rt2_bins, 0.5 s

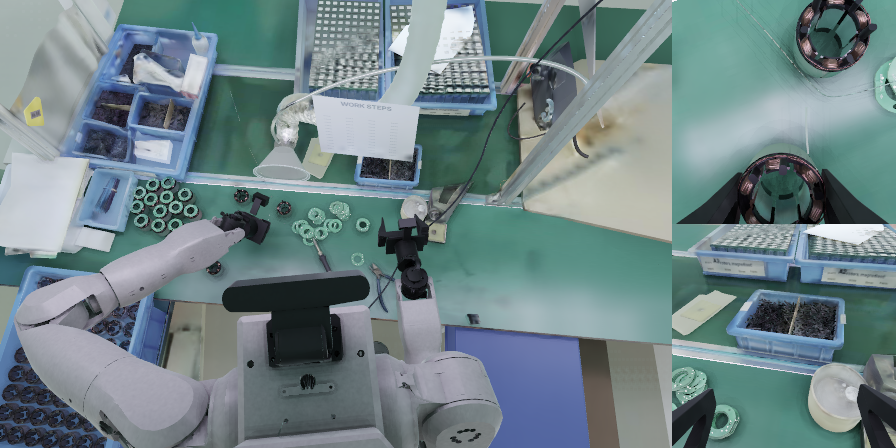R 452 -248 176, 94 0 -33, 1 -100 2, 89. L 516 163 52, 33 -22 -92, -52 -85 2, 47. Camera 39 -44 1306, 35 -2 -94, -9 -100 -1

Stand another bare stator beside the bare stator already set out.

0 128 128 128 128 128 128 2 77 145 136 129 128 110 161
